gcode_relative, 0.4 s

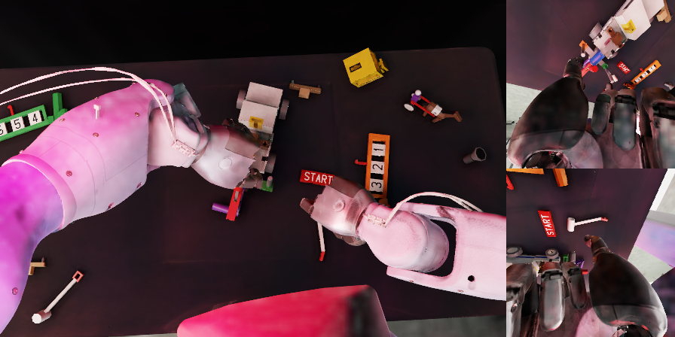R 306 -125 120, 10 -8 -99, -83 -55 -4, 36, tips -54 -66 200, -49 -110 200, -28 -75 101, -8 -76 93, 11 -84 84. L 416 43 195, 33 -10 -94, -36 -93 -2, 72, tips -58 54 198, -57 140 198, -28 79 97, -7 80 91, 12 87 82. Camera 240 24 946, 20 -2 -98, -11 -99 0

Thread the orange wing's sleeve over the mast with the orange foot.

T1 G91 G1 X2.3 Y-20.0 Z-11.4 A0.7 B1.3 C-7.6 S38.0
T2 G91 G1 X-0.1 Y0.4 Z-0.3 A0.0 B0.0 C0.0 S75.0
